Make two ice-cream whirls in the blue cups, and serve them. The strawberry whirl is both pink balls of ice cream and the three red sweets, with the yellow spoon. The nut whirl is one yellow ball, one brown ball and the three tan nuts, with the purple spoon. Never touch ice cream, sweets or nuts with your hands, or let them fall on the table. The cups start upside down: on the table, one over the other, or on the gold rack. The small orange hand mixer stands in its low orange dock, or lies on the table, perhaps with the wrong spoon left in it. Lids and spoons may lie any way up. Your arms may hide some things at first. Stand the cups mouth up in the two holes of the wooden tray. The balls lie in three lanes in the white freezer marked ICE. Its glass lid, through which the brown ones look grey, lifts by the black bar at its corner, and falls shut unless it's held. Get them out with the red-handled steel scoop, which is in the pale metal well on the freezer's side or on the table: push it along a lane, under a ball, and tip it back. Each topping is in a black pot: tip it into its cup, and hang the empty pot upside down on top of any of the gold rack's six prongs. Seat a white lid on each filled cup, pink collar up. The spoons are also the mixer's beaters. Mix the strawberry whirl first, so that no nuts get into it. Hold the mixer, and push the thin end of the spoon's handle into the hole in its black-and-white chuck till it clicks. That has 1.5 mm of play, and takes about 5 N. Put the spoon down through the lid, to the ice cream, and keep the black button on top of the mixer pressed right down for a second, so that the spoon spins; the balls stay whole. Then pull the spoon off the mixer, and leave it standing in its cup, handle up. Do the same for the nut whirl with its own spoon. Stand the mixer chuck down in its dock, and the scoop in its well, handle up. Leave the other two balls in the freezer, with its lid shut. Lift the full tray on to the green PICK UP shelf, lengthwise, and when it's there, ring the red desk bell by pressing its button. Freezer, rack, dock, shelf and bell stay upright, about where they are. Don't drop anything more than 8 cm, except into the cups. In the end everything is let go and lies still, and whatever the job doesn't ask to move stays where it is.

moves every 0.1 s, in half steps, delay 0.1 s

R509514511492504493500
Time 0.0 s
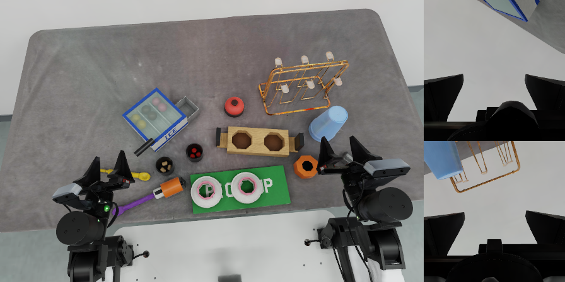C570 R578647303485509599406467489088 L434653297504509599413550499087

R516528523485510487500
R531550540473516478500
R545560553468522470500
R550562557466524466500
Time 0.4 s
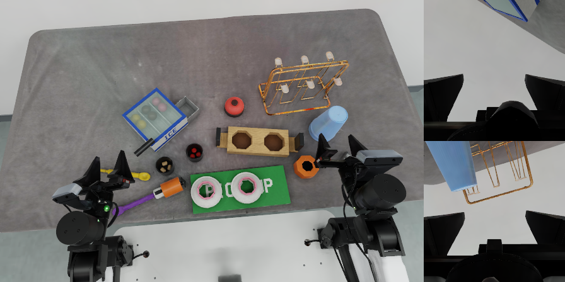C570 R582656308493525597403475500088 L434653297504509599413550499087

R550558559468524466500
R541542549476520472500
R532528538484516477500
R518506523495510488500
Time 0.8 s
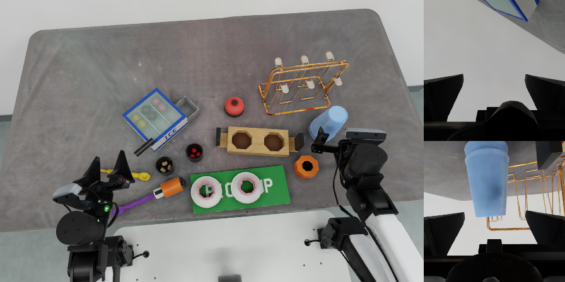C570 R589668317513546588401497516088 L434653297504509599413550499087

R509494511500504494500
R504488506
R502492504
R502494504
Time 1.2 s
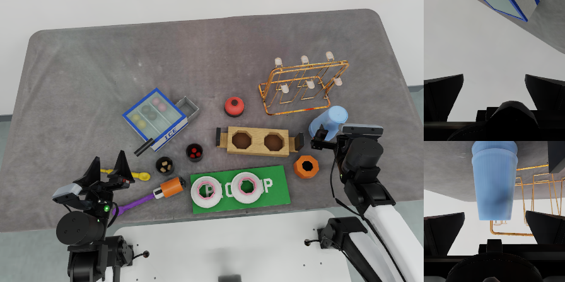C570 R590669319517547586402501518088 L434653297504509599413550499087

R502494504
R502494504
R502496502
hold
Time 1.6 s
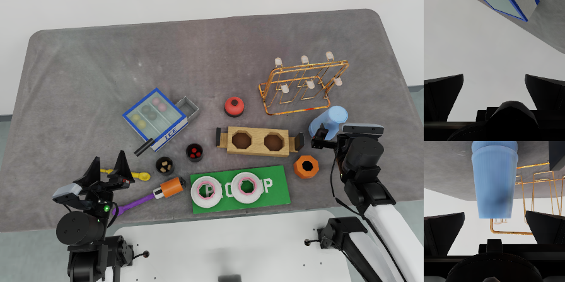C570 R591668319517547587402501518088 L434653297504509599413550499087

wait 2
R503506514
R504514528
R505516538502500502500
R505514542
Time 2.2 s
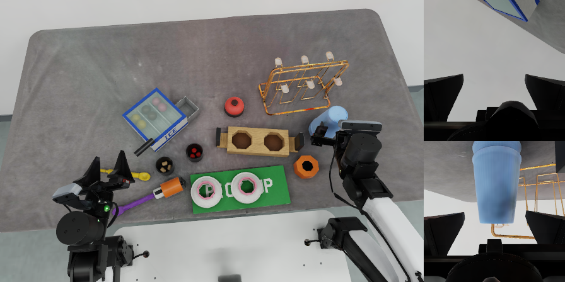C570 R592670323518548586402502520088 L434653297504509599413550499087

R503512542
R501510540
R500504524504498500460
R499498510504498500460
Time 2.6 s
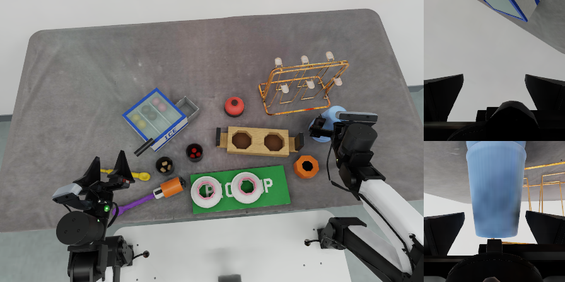C570 R593674330518547586402501520081 L434653297504509599413550499087

R498498502502498500472
R498500500500498502483
R498500500502498502483
R496502500500498500483
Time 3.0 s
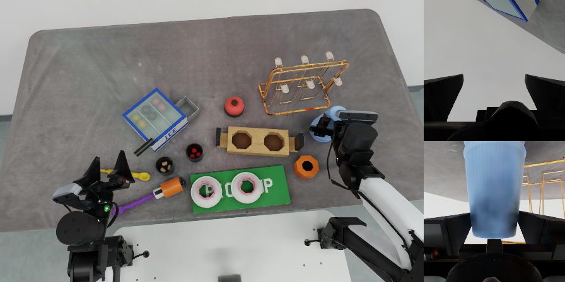C570 R593673331518546587402501520063 L434653297504509599413550499087

R498484500
R498466500
R498456500
R498458498
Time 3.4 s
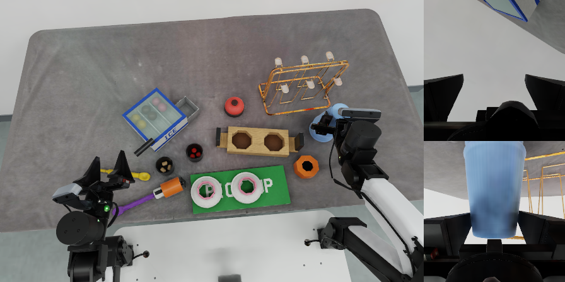C570 R593668331517545587402501519063 L434653297504509599413550499087

R498480496
R498496498
R498504498
hold
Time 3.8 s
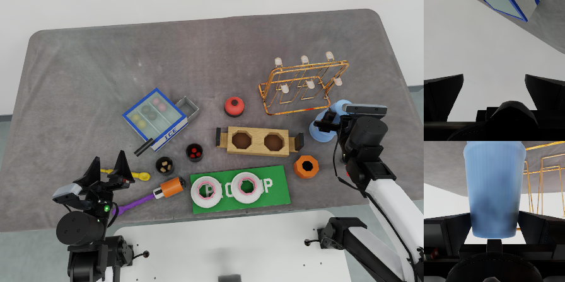C570 R593665331517546587402501519063 L434653297504509599413550499087

hold
hold
hold
hold
R498474500 L518500503500500494500
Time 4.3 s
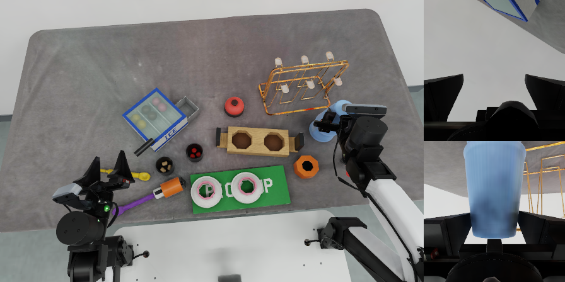C570 R593665330517546587402501519063 L434653297504509599413550499087

R500448500 L534500506501502488500
R496424500500502504490 L547498511501498482500
R492416495498502506490 L557494514502498476500
R457436491484506529490 L573492517504496468500
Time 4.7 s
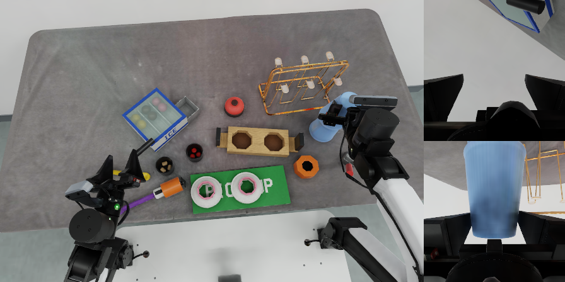C570 R592652331516545588402500518063 L444654298510510599417556503087

R425456489475510550490 L587490520505496462500
R406484490470510564490 L597486521507496458500
R406498492469512568490 L597480521509496455500
R400510493471512570490 L601478521509498453500
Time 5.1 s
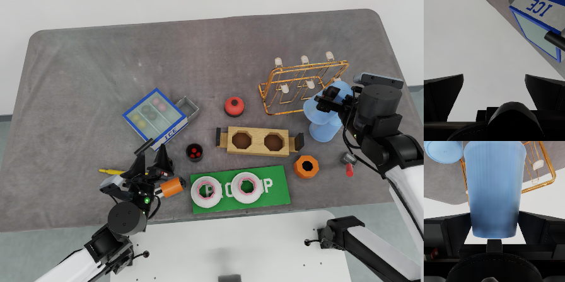C570 R577642331502558581406473522063 L463655301513508599430571504087

R398512493473514570490 L605476521507500450500
R398516491469514570490 L601480519507502454500
R398516489467514568490 L595484518505502458500
R399520483464514566490 L573488515504502466500
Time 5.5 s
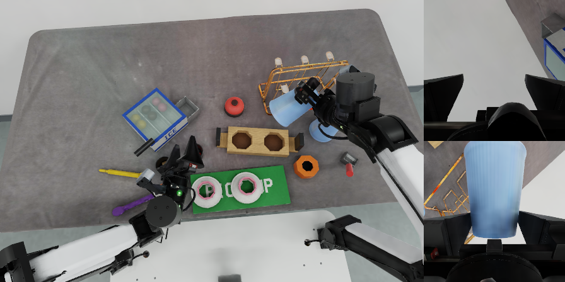C570 R558645330479568570427441535063 L484653306516502599450586507087

R401520481460516563490 L551492509502502474500
R401522483462516564490 L524496506501500488500
R399522487466514566490 L510500503
R396522493467514568490
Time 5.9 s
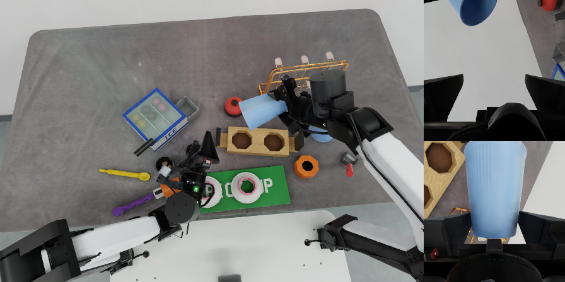C570 R538649327455570556458428556063 L492652307517498598463592509087

R394522495469514568490 L502504500
R396518497469514568490 L502504500
R398514499469514566490 L502504500
R418508500476514555490
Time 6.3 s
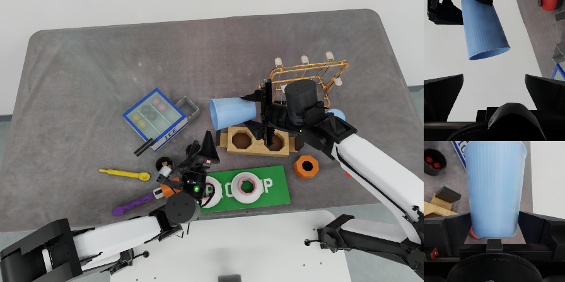C570 R518655325432556547492431572063 L493652307517498599463592509087

R436504500481510545490
R466500502490508527490
R488500501495504512490
hold
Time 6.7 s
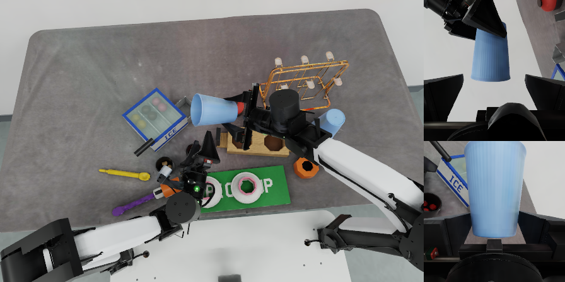C570 R507656324422544546512439578063 L493652307517498599463592508087

R502504502
R502506502
R502504502
R502504502
R502506500
R502504500
hold
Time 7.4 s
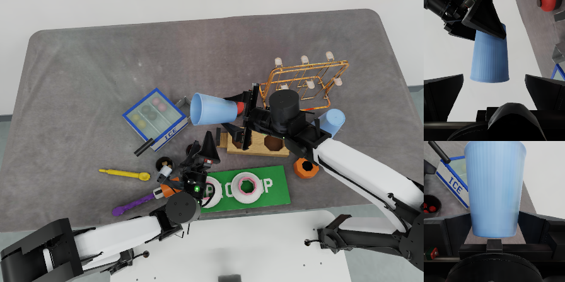C570 R507656324422543546513440579063 L493652307517498599462592508087

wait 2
L505496516502500502500
L510490535
L513486551504500504500
L512490553504502504500
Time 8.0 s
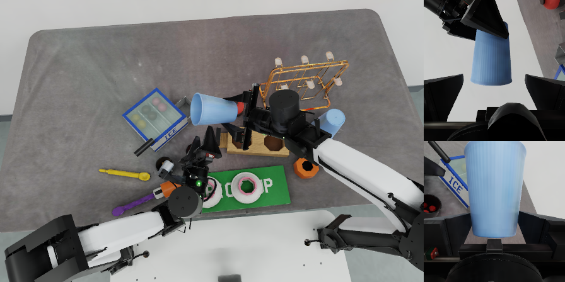C570 R507656325422543546513440579063 L494651312516497599461592509087

L510496535
L508496529
L508498531
L506500530
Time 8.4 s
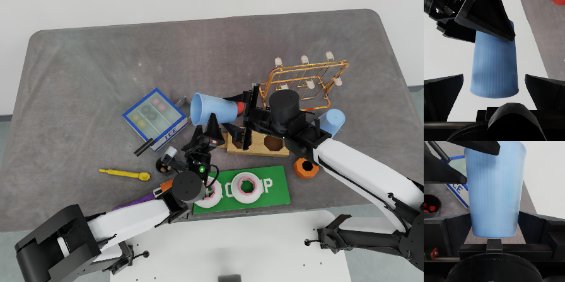C570 R507656325422543546513440579063 L495650319516497599460591510087

L505500520
L505500516
L505500516
L505500516
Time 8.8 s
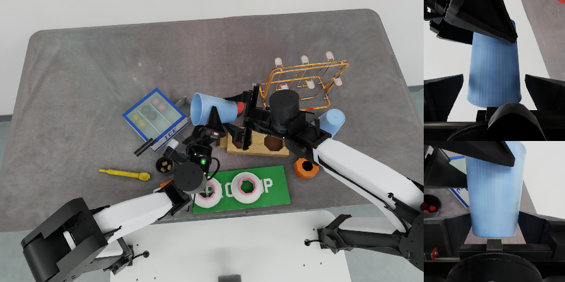C570 R507656325422543546513440579063 L496650323516497599459591510087

L503500516
L503500516
L503498516
L503498510500502498471
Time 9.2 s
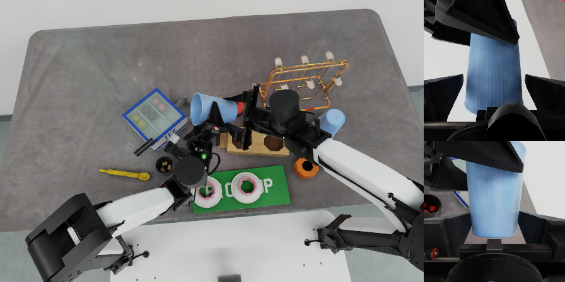C570 R507656325422543546513440579063 L496650326516497599459591510087

L504500504500502500471
L504500500500502500483
L502500500500502500483
L502500500500502500483
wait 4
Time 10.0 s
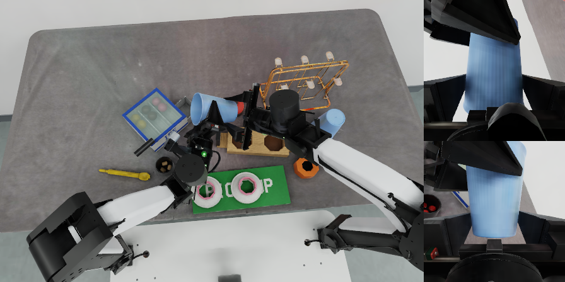C570 R507656325423543546513440579063 L496650327516497599459591510076

R500500500500500500520
R500500500500500500520
R500500500500500500515
hold
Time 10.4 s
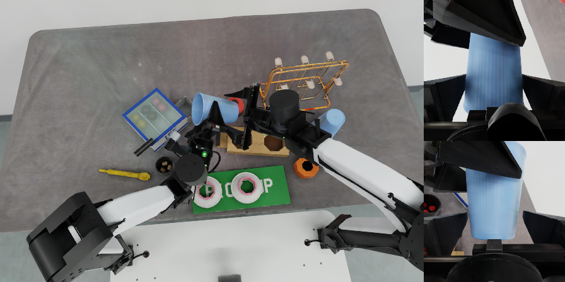C570 R508656325423543546513440579081 L497650327518497598459591510076

L496498502
L496498502
hold
R517490487
R538480476
R562474472500500496500
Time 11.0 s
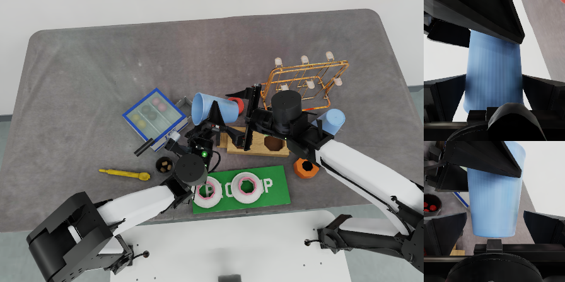C570 R509655323423543547514439578082 L497650327518497598459591510076

R576476473499502490500
R585506514498506466500
R589534554498510446500
R602550567496510434500 L516508497499502508490
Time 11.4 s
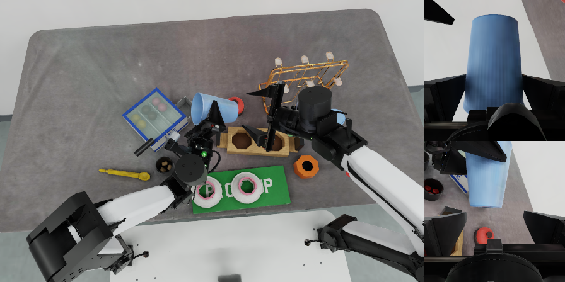C570 R524651324430551550509438578082 L497650327518497598459591510076

R612550558493506429500 L532514496501502518490
R623544542487500429500 L561524494499506538490
R629542527481494429500 L579532491499508550490
R634536507475488430500 L589542488498510560490
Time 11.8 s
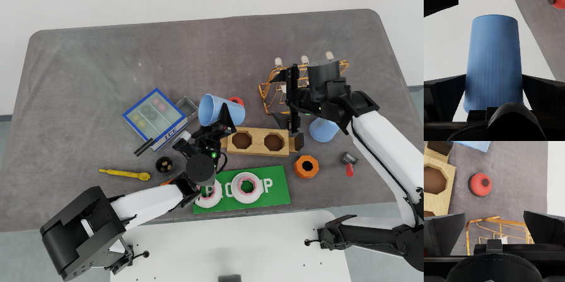C570 R544657336460578548487443581082 L504653327520500598447584511076

R637530495468484434500 L591548488498510566490
R638524479462480439500 L593548490498510566490
R637520467456476445500 L593548490497510568490
R629520453453474457500 L593550488497508568490
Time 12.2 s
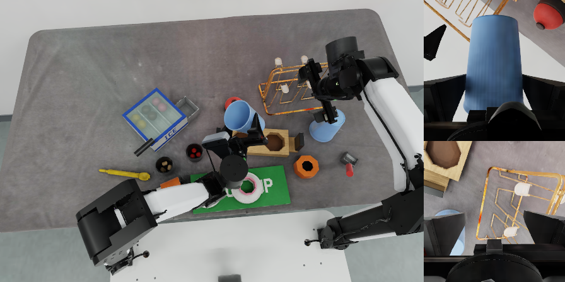C570 R569660337490595530462469587082 L522661325525510596420558515076

R624522446452474465500 L593550488499508568490
R591532454463482481500 L587550488498510566490
R561538464476490494500 L581548489498508564490
R528526478488496499500 L561538492499506550490
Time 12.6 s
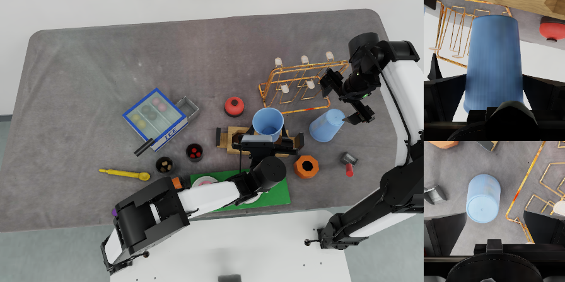C570 R589665331505600506449497586082 L541669324525521595405522521076

R511512491494498500500 L543532491497504538490
R502502496 L518518497499502522490
R502502496 L504508500499500510490
R502502496
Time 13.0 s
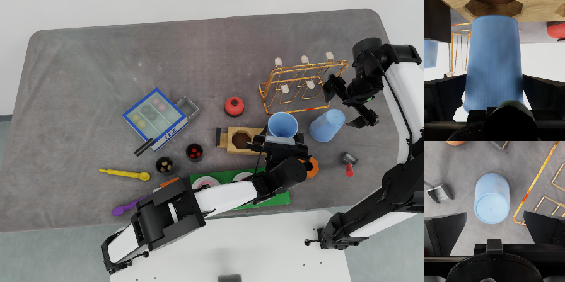C570 R592667329504600503447500585082 L548673323524527593403503524076

R502502496
hold
hold
hold
hold
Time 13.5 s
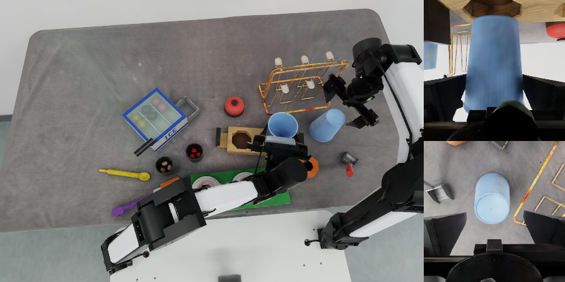C570 R592667329504600502447500585082 L548674323523527593403502524076

L500514496
L502524494
L503526492
L500516494
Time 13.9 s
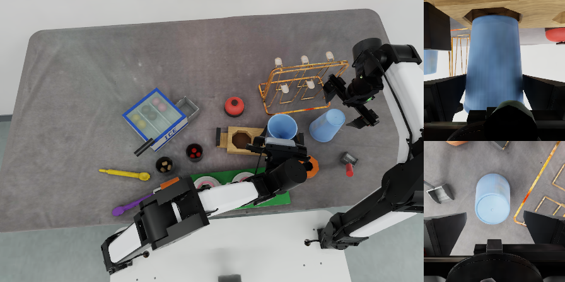C570 R592667329504600502447501585082 L548676322523527593403501524076

L500512496
L500512498
L500516498
L500516498
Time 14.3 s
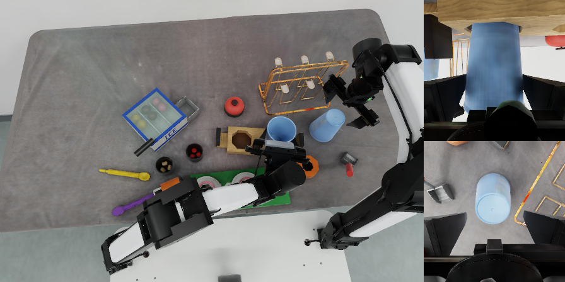C570 R592667329505600502447501585082 L548679322523527593403501524076

L500516498
L500514498
L500508498
hold
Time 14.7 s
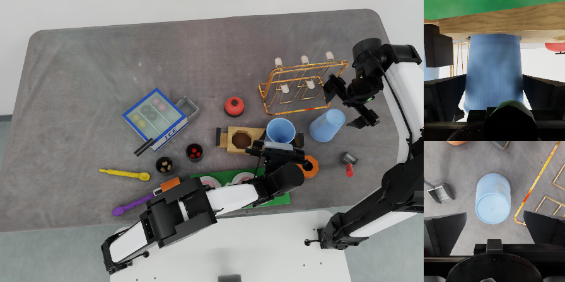C570 R592667329505600502447501585082 L548681322523527594403501523076

hold
hold
hold
hold
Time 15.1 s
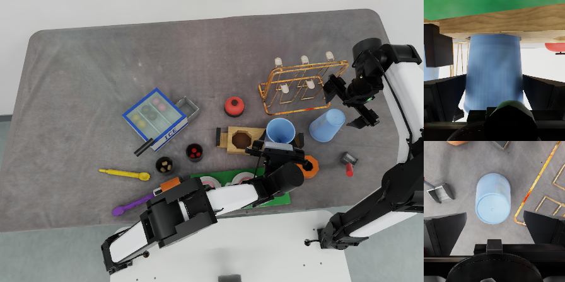C570 R592667329505600502447501585082 L548681322523527594403501523076

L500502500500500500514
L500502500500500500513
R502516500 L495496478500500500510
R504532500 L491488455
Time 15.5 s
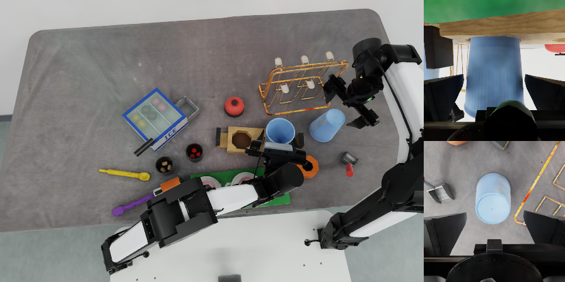C570 R592667329505600502447501585082 L548682321523527594403501523087

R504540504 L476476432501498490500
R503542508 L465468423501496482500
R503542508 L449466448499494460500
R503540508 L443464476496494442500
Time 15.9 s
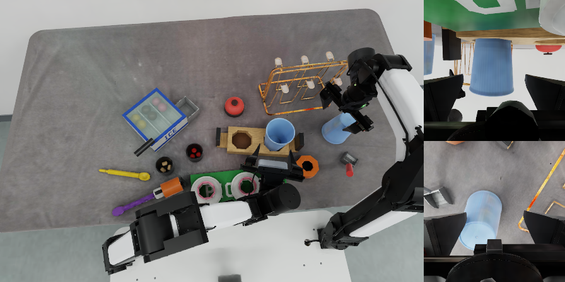C570 R592675328505600500447502585082 L543680308525526593403507524087

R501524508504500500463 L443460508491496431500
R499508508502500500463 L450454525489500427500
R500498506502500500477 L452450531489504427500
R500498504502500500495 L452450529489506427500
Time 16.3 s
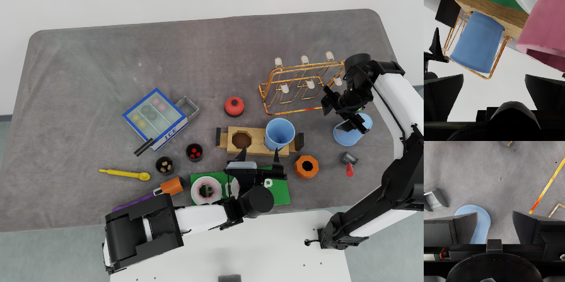C570 R593680329505600501447502585048 L532674308532520593413546520087

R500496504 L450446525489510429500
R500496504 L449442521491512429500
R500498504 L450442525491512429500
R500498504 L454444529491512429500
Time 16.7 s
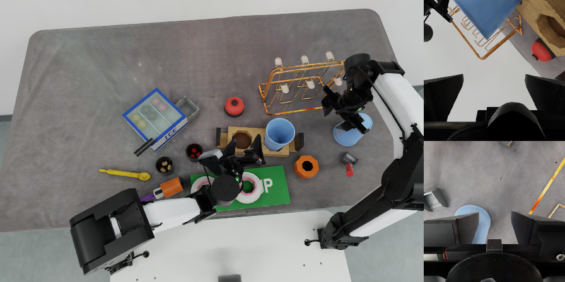C570 R593680329505600501447502585046 L521666313542510590442580518087

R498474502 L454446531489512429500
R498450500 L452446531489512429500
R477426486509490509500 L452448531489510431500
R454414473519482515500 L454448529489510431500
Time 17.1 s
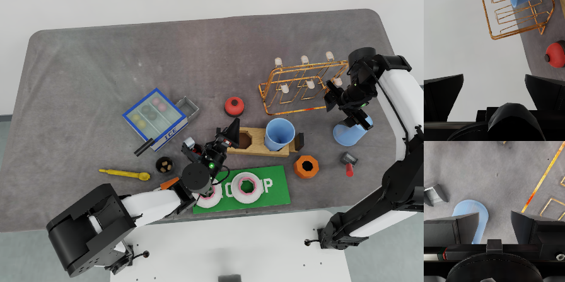C570 R593673329504600504447499585046 L512658320548497588483598513087

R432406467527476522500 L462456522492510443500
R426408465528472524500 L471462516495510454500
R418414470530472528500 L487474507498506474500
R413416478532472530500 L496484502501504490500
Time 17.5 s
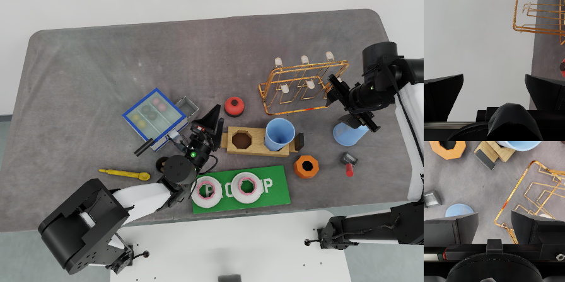C570 R582655324490597523437476574046 L505652324548486586516599507087

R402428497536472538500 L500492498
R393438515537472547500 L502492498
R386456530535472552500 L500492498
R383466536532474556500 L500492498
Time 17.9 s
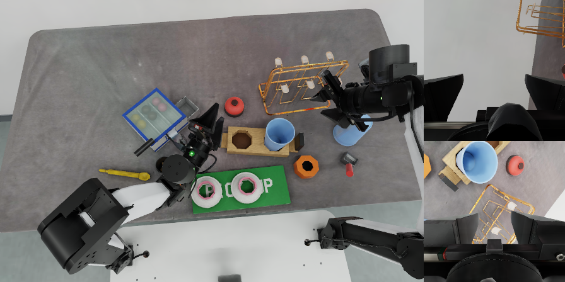C570 R564643323462584539435446554046 L505651325549485586518598506087

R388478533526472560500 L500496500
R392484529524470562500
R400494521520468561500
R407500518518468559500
